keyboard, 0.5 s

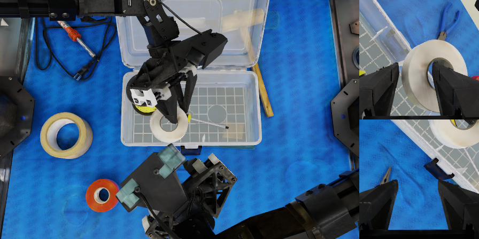R -2 490 -2, -23 86 46, 72 -17 67, 40. L -1 516 124, 26 67 -69, -57 -48 -67, 29. Camera 678, 0 98 20, 100 0 0

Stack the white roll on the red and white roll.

R> a5 f35 s24 k8 e10 L> a60 f9 s24 q4 x29
